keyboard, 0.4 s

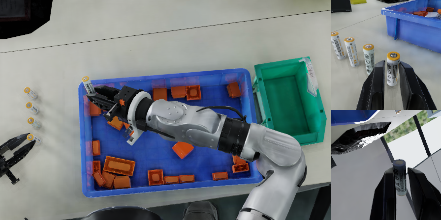R -135 781 242, -87 30 39, -49 -40 -77, 14. L -290 887 170, 75 15 65, 66 0 -76, 14. Camera 932, 0 97 26, 100 0 0

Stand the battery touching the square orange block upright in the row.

R> a3 r1 s4 i1 q1 x14 L> a1 s2 z16
